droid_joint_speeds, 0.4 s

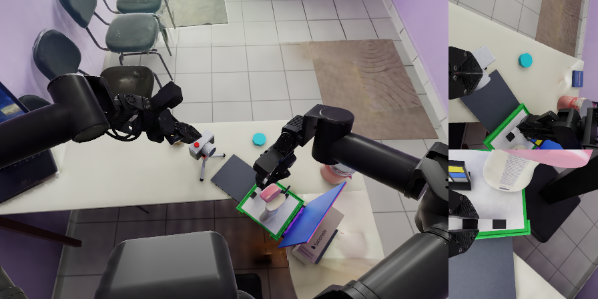R joints 81 -120 -65 -102 -16 -10 70, 364 -208 90, -25 25 -94, 71 70 -1, 14. L joints -103 44 -97 -106 77 44 -23, 477 -2 218, 13 -63 -77, -98 -21 0, 0. Camera 81 -72 919, 45 -2 -89, -4 -100 0

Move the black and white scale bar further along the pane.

[0.00, 0.04, -0.03, 0.31, -0.12, -0.01, 0.02, 1.00, 0.00, 0.00, 0.00, 0.00, 0.00, 0.00, 0.00, 1.00]
